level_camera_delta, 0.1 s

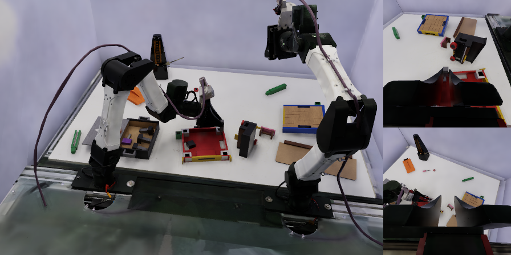R 260 517 1016, -27 37 89, 96 -1 29, 34. L 107 791 1002, 98 18 0, -1 0 -100, 13. Camera 863, 0 63 77, 100 0 0

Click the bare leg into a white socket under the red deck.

R500500500500500500501 L499502499498500501487
